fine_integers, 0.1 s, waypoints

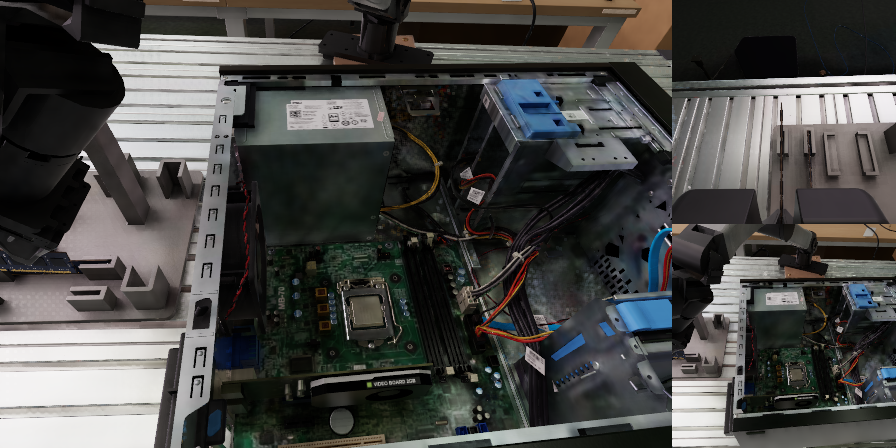R 568 -170 94, 31 -64 -70, -93 -37 -8, 1. Camera 669 120 388, -59 -15 -79, -31 95 5
56814,-17011,9427,21193,-14936,9571,129

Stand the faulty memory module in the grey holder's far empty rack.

57133,-16900,8334,21116,-14873,9426,0
